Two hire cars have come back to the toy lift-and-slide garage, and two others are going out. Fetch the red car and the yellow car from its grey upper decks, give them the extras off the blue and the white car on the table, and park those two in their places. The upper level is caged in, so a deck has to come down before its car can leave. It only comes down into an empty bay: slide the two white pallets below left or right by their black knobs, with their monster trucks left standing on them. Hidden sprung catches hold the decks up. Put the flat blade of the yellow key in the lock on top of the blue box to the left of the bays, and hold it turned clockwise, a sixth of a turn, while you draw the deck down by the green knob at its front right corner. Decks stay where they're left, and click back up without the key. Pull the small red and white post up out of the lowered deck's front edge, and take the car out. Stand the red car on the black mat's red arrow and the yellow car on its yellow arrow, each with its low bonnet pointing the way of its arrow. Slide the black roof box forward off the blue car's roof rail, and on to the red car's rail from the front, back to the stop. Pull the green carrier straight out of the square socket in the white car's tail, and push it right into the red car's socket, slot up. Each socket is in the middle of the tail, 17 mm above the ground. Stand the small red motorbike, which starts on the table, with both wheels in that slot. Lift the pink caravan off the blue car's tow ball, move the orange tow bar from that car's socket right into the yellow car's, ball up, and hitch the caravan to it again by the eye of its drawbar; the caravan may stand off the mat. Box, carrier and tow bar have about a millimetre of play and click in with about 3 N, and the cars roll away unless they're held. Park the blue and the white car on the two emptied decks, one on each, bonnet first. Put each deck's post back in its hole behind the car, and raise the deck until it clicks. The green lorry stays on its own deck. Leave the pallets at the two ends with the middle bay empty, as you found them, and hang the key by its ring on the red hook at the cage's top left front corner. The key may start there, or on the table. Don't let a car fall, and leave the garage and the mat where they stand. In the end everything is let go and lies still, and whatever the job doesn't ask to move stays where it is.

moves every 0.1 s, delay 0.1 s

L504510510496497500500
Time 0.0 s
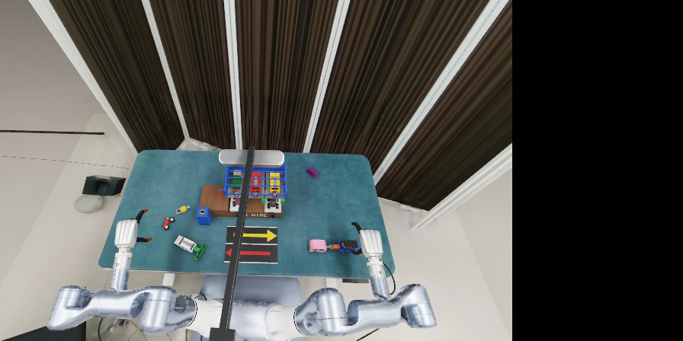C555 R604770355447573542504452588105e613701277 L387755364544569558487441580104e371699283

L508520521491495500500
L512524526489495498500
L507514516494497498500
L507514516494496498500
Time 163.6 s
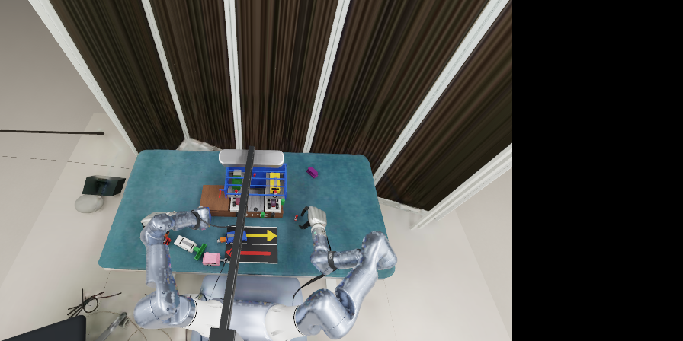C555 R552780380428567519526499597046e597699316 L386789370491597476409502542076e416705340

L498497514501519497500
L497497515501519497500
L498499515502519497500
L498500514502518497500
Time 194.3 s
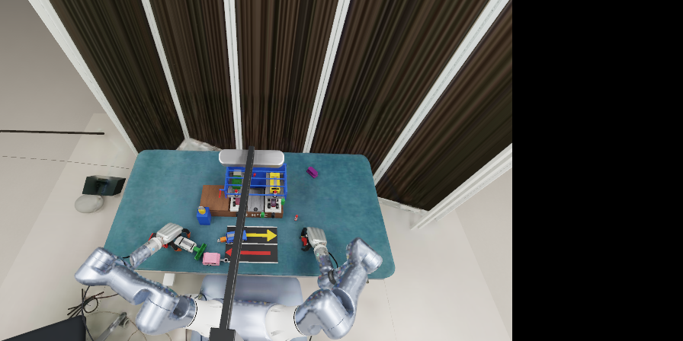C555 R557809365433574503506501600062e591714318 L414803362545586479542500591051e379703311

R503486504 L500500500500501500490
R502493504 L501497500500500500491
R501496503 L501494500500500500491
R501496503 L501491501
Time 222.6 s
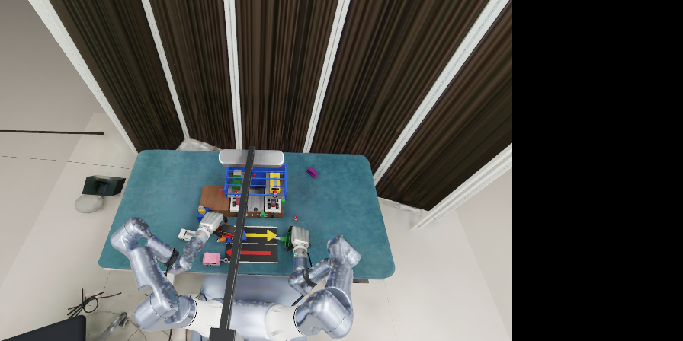C555 R538805365438577514521500598079e577722324 L466785370548587489521501598041e402699334

R496502503 L526496505
R498501500 L531497507
R498501499 L542496506502500498490
L527496505
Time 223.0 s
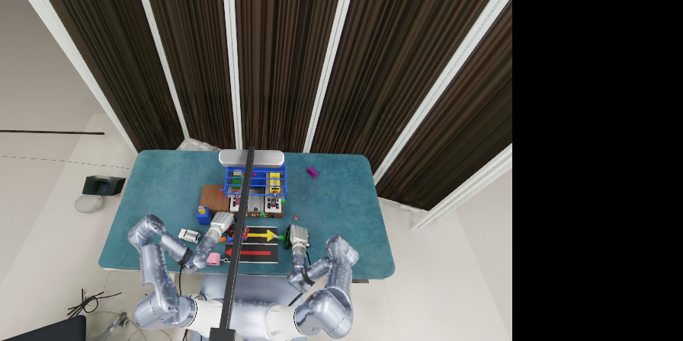C555 R537805366437577514521500598079e576722324 L477785371548587490520500598041e412703339

L526498505
L531500507
L541499505501500499490
L527498504
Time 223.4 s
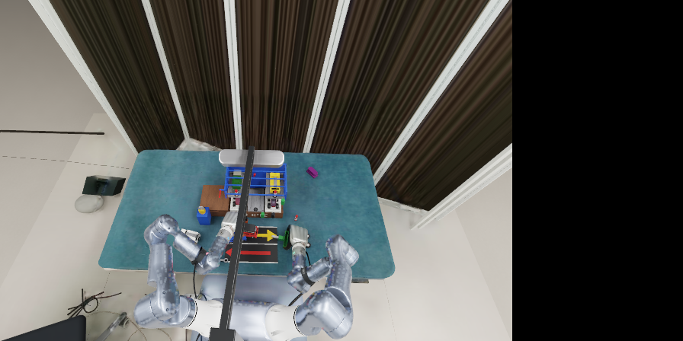C555 R537805366437577513521500598079e576723324 L489786372548587491519500598041e422708341

L524504505
L526512508
L530513504
L516514503501502499490
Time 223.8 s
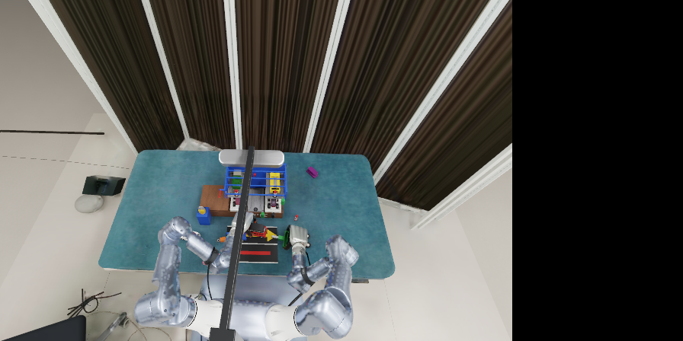C555 R537805366437577513521500598079e576723324 L498791374548587491519500598041e431712341

L503514503
L498513503501502499490
L500510502
L501505502
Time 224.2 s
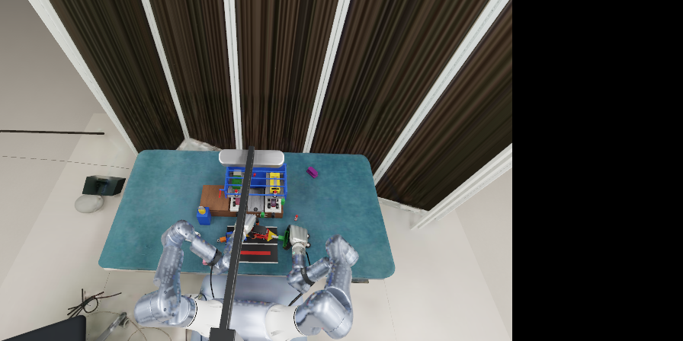C555 R537805366437577513521500598079e576723324 L500797374548587490521500598041e433716340

L501504502
L502504503
L502504502
L502503502
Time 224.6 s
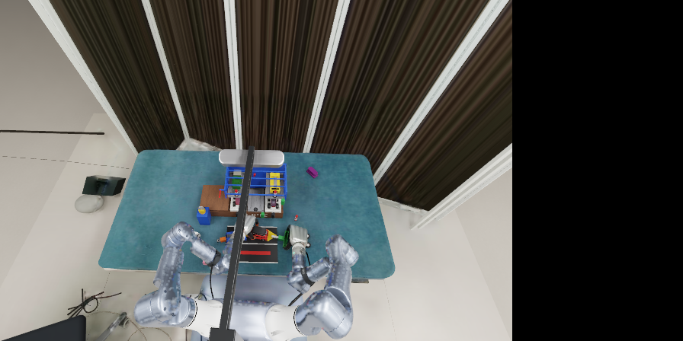C555 R537805366437577513521500598079e576723324 L499801374548587490521500598041e433718339

L502504502
L502503502
L502500501
hold
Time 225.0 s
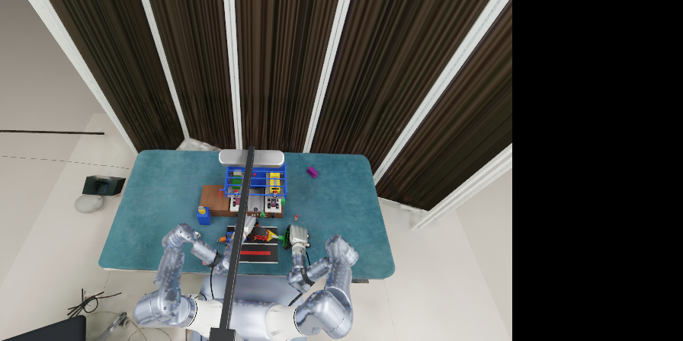C555 R537805366437577513521500598079e576723324 L500803374548587490522499598041e433720339

hold
hold
R497501500
R494502501
R493503501
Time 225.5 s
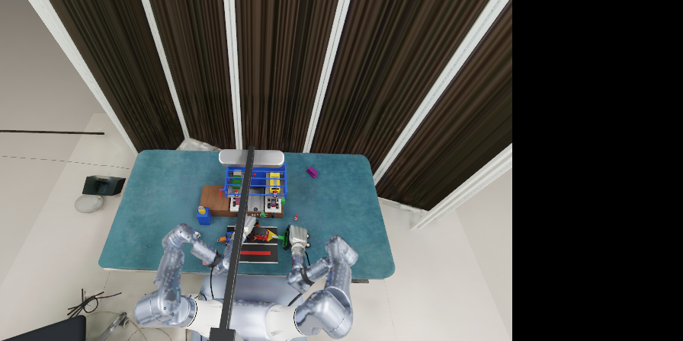C555 R536806366437577513521500598079e575723324 L500803374548587490522499598041e433720339

R493503501
R493502500
R493501501
R494500501
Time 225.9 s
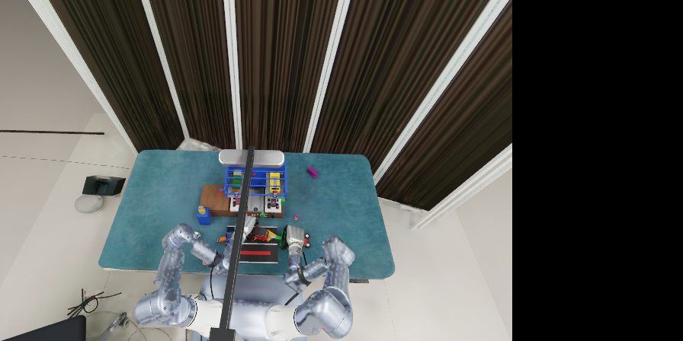C555 R533807367437577513520500598079e573724324 L500803374548587490522499598041e433720339

R494499501
R491499502
R488500503
R486500502
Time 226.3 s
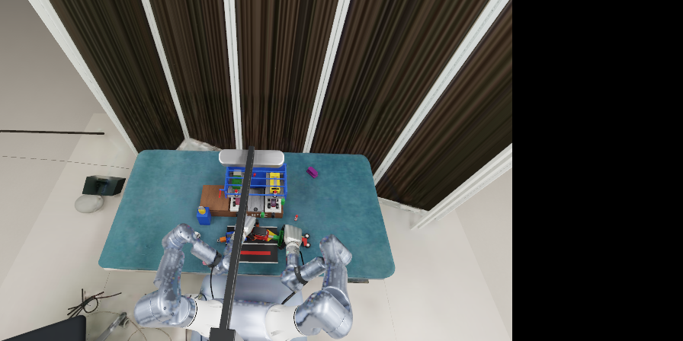C555 R530807367437577513521500598079e570725325 L500803374548587490522499598041e433720339

R487500502
R486500501 L503500499
R487500501 L505500499
R490500501 L507500499
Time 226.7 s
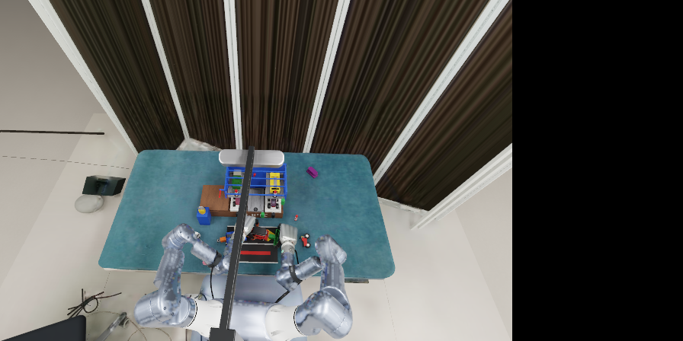C555 R525807369438577514521500598079e567726326 L500803375548587491521498598041e433720339

R491500500 L507500498
R490500499 L509500496
R488501499 L511500495
R488501498 L510500495
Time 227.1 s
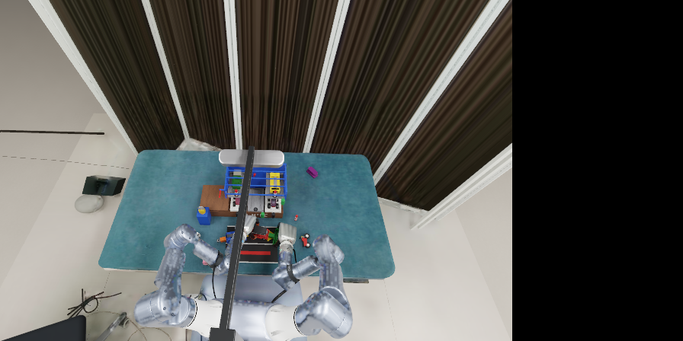C555 R525806370439578515523499597079e565727326 L500802376547588493520498598041e435721338

R488501497 L510500493
R492501496499498502490 L508500493499503498490
R495501495499498502490 L505500494499503498490
R498501495499498502490 L502500494499503499490
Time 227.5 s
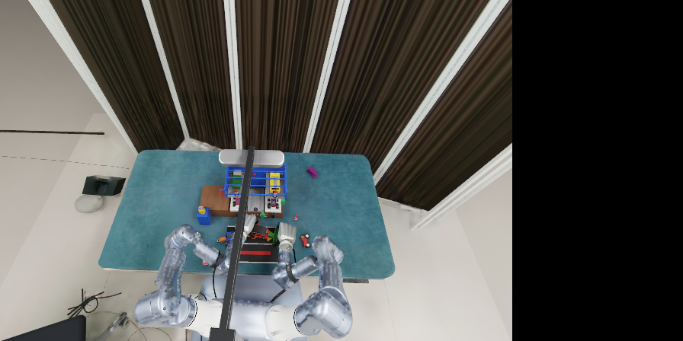C555 R525806370439578516523498597079e565727326 L500803376547588493520497598041e435721338

R499501495 L502500495
R499500497 L502500497
R498500498 L503500497
R498500499 L502500498
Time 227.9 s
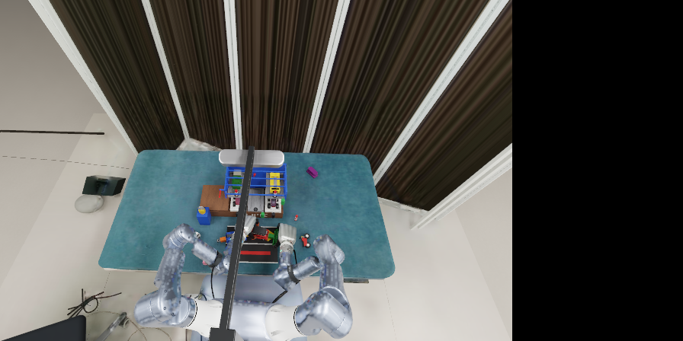C555 R525807369438577514522499598079e566727326 L500803375548588491522498598041e434720339

R498500499 L502500498
R498501499 L502500498
R498501499 L502500498
R498500499 L502500498
R498500499 L502500498
R498500499 L502500498
R498501499 L502500498
R498501499 L502500498
L502500498
L502500498
L502500499
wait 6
R499500499499500501523
R499500499499500501523
R499500499500500500511
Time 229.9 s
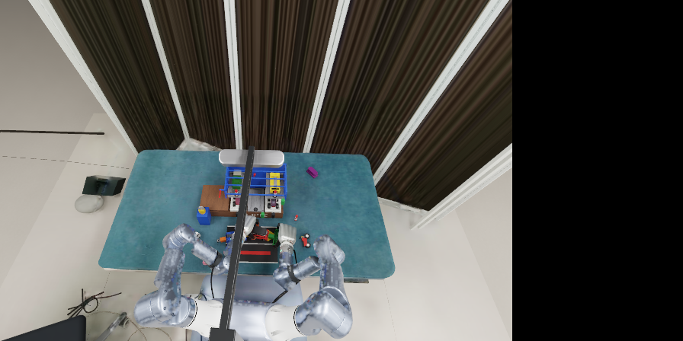C555 R524807369437577513521500598085e566727326 L501803374548587491523498597041e434720338

R502499501 L495500504
R502499501 L494500504
R503499501 L496500503
R503499502 L496500503
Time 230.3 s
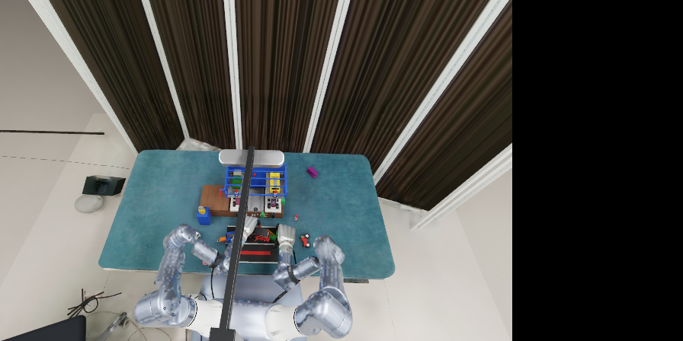C555 R523807368437577513521501598090e566727326 L502803374548587490523498597041e434720338

R509489501 L496500503
R515479499 L496500503
R523476500500500494500 L496500503
R527478499499499489500 L497500502
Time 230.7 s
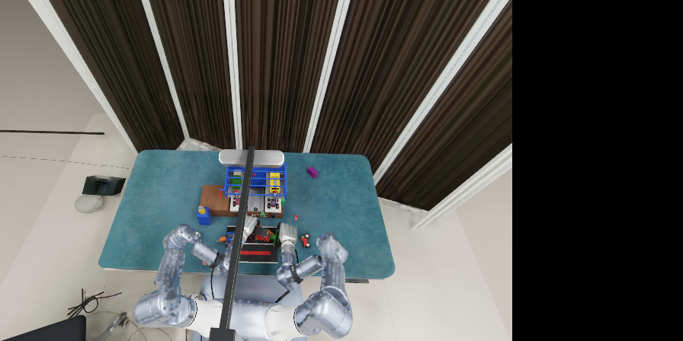C555 R526802367438577512520501598090e568724327 L501803374548587490523498597041e434720338

R525486501500498486500 L498500502
R523494502500498483500
R521499500499498482479
R520499501499498482479
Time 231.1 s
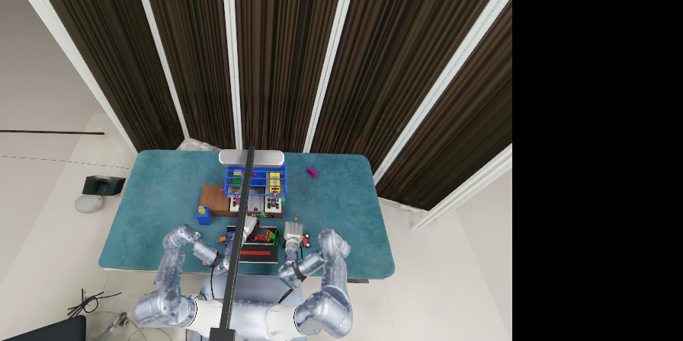C555 R535798367455589508516499599088e568718330 L501803374548587490522498597041e434720338

R520500501499498482492
R519500501499498482500
R519500501499498482500
R519500501500497482500
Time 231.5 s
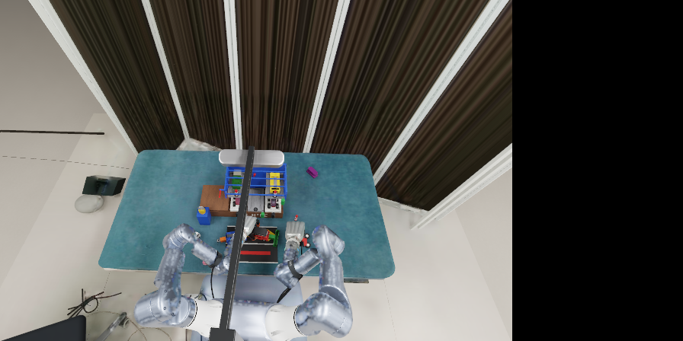C555 R542799366479598504512499599074e563717331 L501803374548587491522498597041e434720338

R520500500500497482500
R520500500499498482500
R519500500499498483500
R517500501500498484500
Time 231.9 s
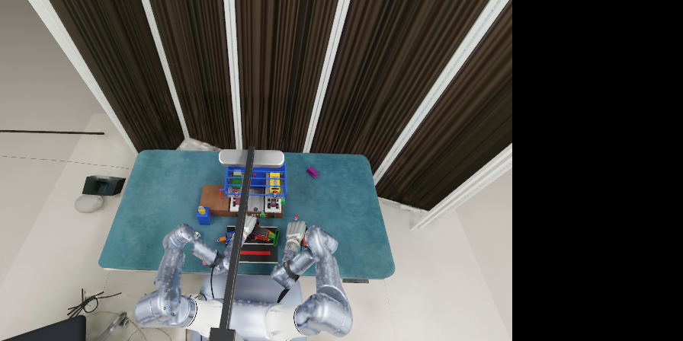C555 R550799366504600500507499600074e558718332 L501803374548587491522498597041e434720338

R513500500500499489500
R508502501500500493500
R507504501500500494500
R506505500500499495500
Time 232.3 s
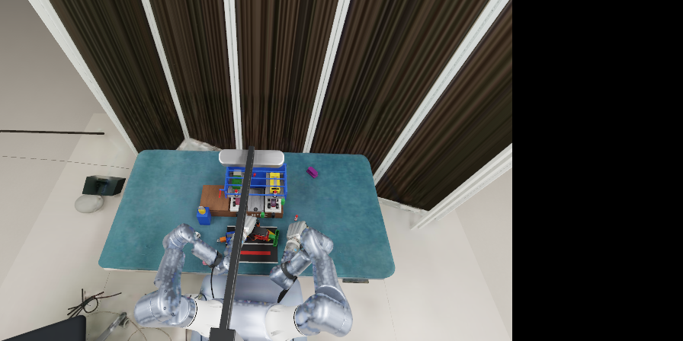C555 R554801366517598499505500600073e554720332 L501803374548587491522498597041e434720339

R506505499500499495500
R507505500500500495500
R506505500500500495500
R506503500500500496500
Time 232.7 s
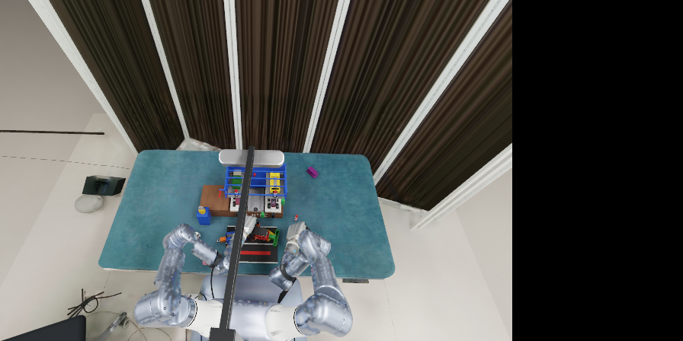C555 R555803366523597499503500600073e553722331 L501803374548587491522498597041e434720339

R504501499
R503499499
R503499499
R503499500
R503499500
R503498500
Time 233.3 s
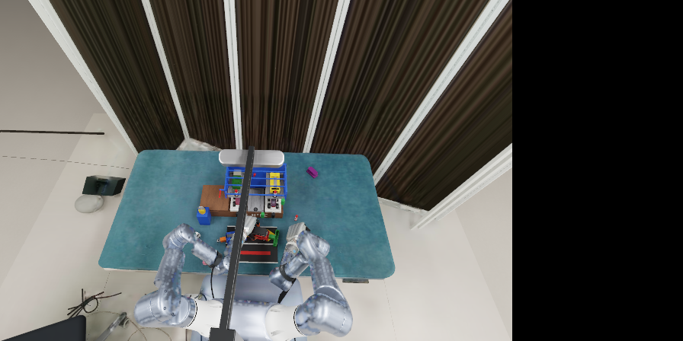C555 R555804366525597499503500600073e552723330 L501803374548587491522498597041e434720339

R503499500
R503499500
R503498500
R503498500
R503498500
R503499499
R503499499
R502499500
R502499500
R502504500
R502510500
R502512499
R502510499
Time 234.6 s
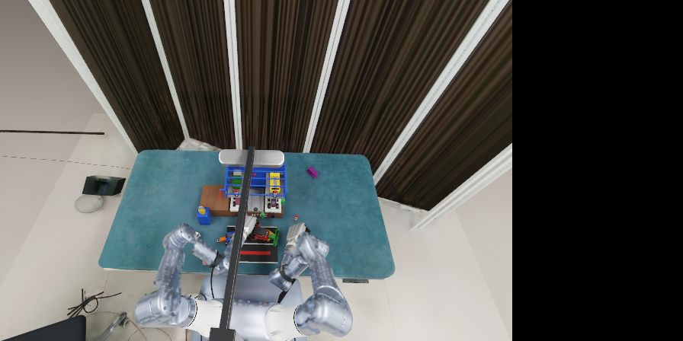C555 R556806366526597499503500600073e552724330 L501803374548587491522498597041e434720339

R501506500
R501505500
R501503500
R501503500
